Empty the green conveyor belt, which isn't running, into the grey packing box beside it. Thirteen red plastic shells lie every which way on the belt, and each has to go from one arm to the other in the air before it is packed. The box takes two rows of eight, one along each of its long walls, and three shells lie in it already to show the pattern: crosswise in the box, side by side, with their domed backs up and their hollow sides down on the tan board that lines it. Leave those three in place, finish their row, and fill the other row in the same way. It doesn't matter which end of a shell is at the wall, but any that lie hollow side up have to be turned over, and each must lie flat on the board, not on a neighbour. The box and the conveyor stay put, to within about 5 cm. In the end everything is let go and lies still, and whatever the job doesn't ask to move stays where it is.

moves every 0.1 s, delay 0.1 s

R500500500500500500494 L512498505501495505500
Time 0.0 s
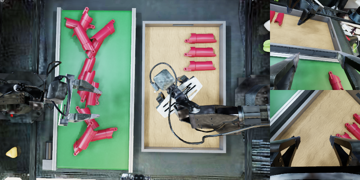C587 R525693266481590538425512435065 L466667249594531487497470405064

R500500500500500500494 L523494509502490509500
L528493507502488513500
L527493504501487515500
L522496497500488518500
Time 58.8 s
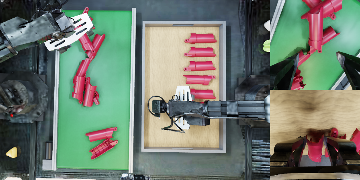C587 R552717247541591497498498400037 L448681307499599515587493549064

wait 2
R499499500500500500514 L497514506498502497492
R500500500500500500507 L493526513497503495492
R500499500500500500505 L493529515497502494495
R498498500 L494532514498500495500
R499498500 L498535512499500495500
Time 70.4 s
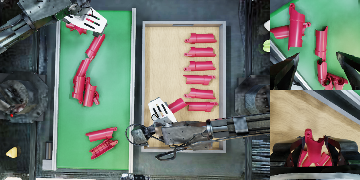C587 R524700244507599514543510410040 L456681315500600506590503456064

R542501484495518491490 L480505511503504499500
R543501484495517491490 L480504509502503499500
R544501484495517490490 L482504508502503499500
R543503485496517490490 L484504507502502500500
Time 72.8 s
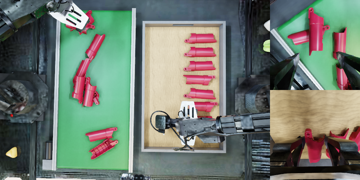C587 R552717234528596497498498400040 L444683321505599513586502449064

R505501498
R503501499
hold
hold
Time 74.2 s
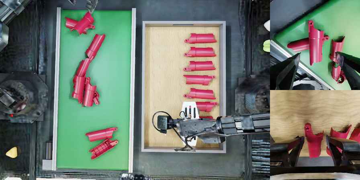C587 R554716234531595497498498400047 L450687335495597478587493452061

R490485498499500504500 L505530504486501500500
R490485499500500504500 L502533494491501500500
R491486499500500503500 L502532489494501500500
R491483499500500503500 L502528484497501499500
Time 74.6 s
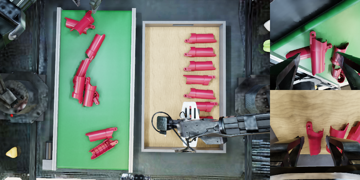C587 R553713234529596497498497400047 L451698337494593463587487453061

R492480499499500503500 L503523483
R491475500499499504500 L503517484
R489472501499498505500 L504510487
R484471503499496505512 L505505489
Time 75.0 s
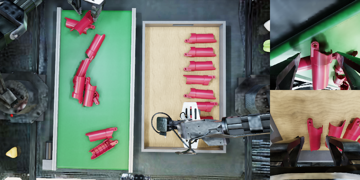C587 R552708234529596497499497400047 L449707333494592461587486454061

R481473505499494506512 L504502491
R479478506499493506508 L503500493
R477482506499492506500 L502500494
R476483506499491506500 L502500495
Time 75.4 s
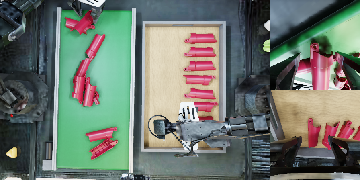C587 R548701235526597498508496400058 L449709332495592462587486453060

R475485507499490506500 L502500495
R473487507499490507500 L503500495
R473488508499490507500 L503500495
R472488507499490507500 L503500495
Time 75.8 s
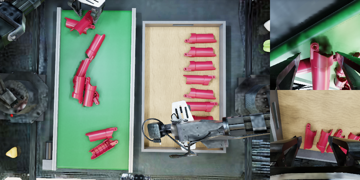C587 R541698237521598500521495402058 L449709332495592462587486453060

R471488508500489507500 L502500495
R471488508500488507500 L503500495500500500460
R470487509500488508500 L502500496500500500460
R470487510500488508500 L504499498500500500460
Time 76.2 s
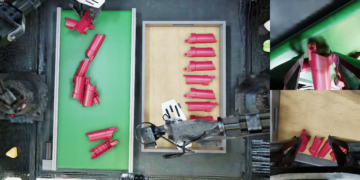C587 R533695239516599502536496407058 L449709331495592461587485453043

R468486510501488508500 L503499498500500500463
R467485511501487508500 L503499499500500500463
R467484511501487508500 L503499500500500500463
R468483512502486508500 L502486505501499499490
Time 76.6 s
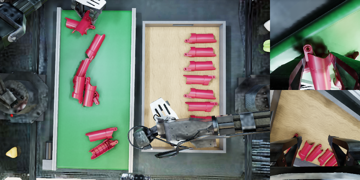C587 R524693242509600504551499414058 L450709330494592461587485452039

R467483512502486509500 L505473510502499499490
R470484512502488508500 L506461510503499499490
R473484512502489507500 L505453508503499498490
R474484511503490507500 L503450506503499498490
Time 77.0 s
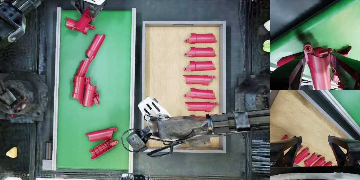C587 R514689246502600507566505425058 L451702332495592461587485453038

R481487508502494506500 L501464505
R482487508502494506500 L505466499502499501490
R479485510502492506500 L510463493503498503490
R476484512503490506500 L512457489503497504490
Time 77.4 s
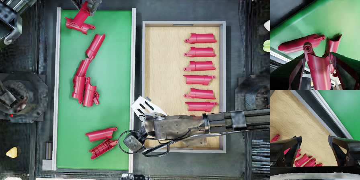C587 R509687248497599510573509432058 L453691331494592461588486454038

R481486509502494505500 L509466492503498502490
R482486510502494505500 L513475487504497503490
R480484510502492506500 L518481482505495506490
R478482512503491506500 L523481475506494508490
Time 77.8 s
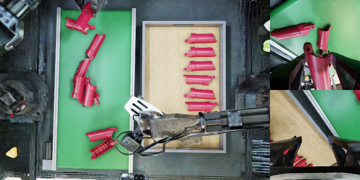C587 R503685250493599512580513441058 L457682326490592463590493457038

R481484510503494506500 L519484480505497505490
R482484510503493506500 L517492480505497506490
R480483511503492506500 L516499479505494507490
R478481513504491506500 L518503473505493509490
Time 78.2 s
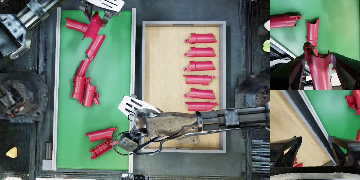C587 R498682253488598514585518451058 L465680317483592466592503462038

R481483512503493506500 L516504476504496507490
R483485511504492505500 L515507475505496507490
R482485511504491505500 L514510475506495508490
R480483512505490505500 L516512471507494509490
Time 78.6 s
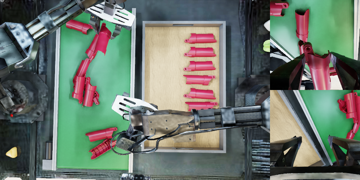C587 R493679256484597517590522462058 L471681307477593470594513468038

R484485510504493505500 L512510477505496507490
R484485512504493505500 L511510475506496506490
R483485514504492505500 L511510475507494506490
R482484516504492505500 L511509474508494506490
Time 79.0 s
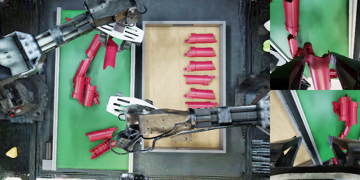C587 R488677258480596520593525474058 L477684297472593475594522475038

R484485515504494505500 L510507477506497505490
R488490516503497504500 L507507482505497504490
R491494516502499504500 L504507488505497503490
R492496517501499504500 L502507491505497503490
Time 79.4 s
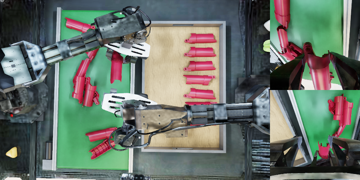C587 R484676262477595522595527482058 L481686288468593480594528480038

R493495517501500504500 L502506493504497503490
R495497514 L501505494503498503490
R497499511 L501505495503498503490
R497499511500500502500 L501505497503497502490
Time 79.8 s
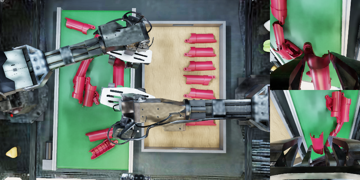C587 R482677266475594522594529484058 L482688284467593483594530483038

R497498511 L501505496503498502490
R497498511500499502500 L501505497503498502490
R498498509 L499505499502498502490
R498496506 L498504501
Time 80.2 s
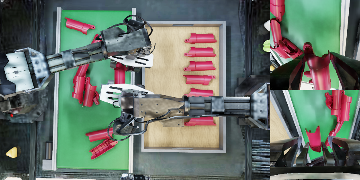C587 R481678269474594522594530485058 L483688281466593485594532485038

R499494504 L498503504
R498495503 L498502505
R498495504 L498502505
R499494503 L499502504
R499494503 L499501503
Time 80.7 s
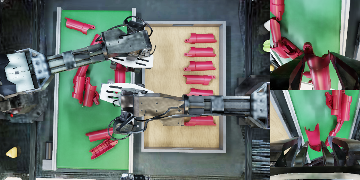C587 R481678269474594522594530485058 L483689281466593485594532486038

R499495503 L499501502
R499495501 L500500502
R499495500
R499495500
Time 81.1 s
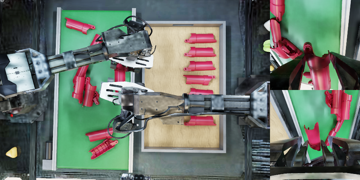C587 R481678270474594522594530485058 L483689281465593485593533486038

R499495500
R499496500
R500496500
R499497500
R500498500
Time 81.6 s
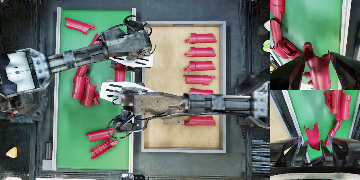C587 R481677270473594522594530485058 L482689282465593485593533486038

hold
hold
hold
hold
